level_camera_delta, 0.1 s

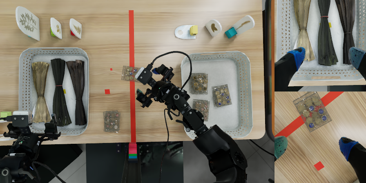R 45 785 38, -40 87 30, 60 0 80, 80. L -306 702 -84, 0 82 57, 100 -1 0, 70. Camera 855, 1 100 0, 100 -1 0

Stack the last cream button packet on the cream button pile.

R489505510500495499501 L500500500500500500501
